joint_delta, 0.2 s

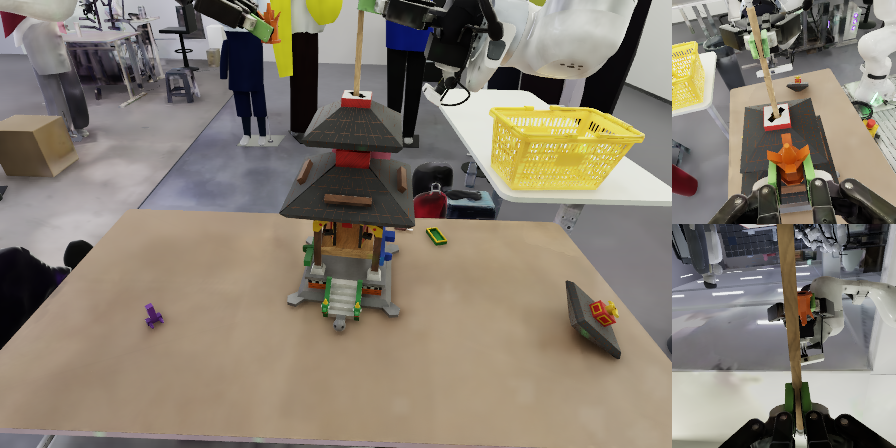R joints 99 -23 -69 -111 91 128 69, 526 -12 536, 8 98 17, -100 8 0, 8. L joints -57 -5 49 -92 -56 92 90, 522 139 496, -7 -87 -49, -100 9 -1, 24. Camera -101 18 577, 82 1 -57, 3 -100 2

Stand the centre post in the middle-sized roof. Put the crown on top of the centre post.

R500499498496502499495493 L500500500500500500500476
